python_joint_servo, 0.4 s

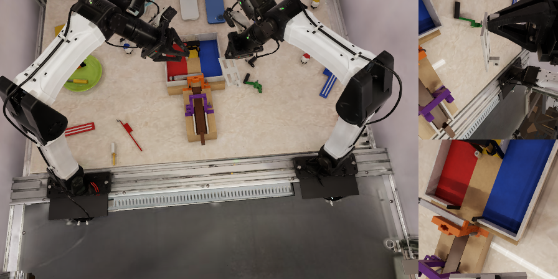R joints 35 104 95 -56 -19 20, 330 -106 176, 15 50 -86, 35 -83 -42, 9. L joints -38 111 114 -64 43 -37, 286 32 259, -14 -75 -65, -14 -63 76, 34. Camera -143 -11 912, 28 -2 -96, -8 -100 0
right.servo_j([0.610, 1.822, 1.660, -0.970, -0.329, 0.354])
right.gripper.move(0.009)
left.servo_j([-0.667, 1.936, 1.984, -1.122, 0.748, -0.653])
left.gripper.move(0.034)

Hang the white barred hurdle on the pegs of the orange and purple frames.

right.servo_j([0.654, 1.849, 1.756, -0.929, -0.404, 0.427])
right.gripper.move(0.000)
left.servo_j([-0.675, 1.953, 1.997, -1.121, 0.714, -0.668])
left.gripper.move(0.035)
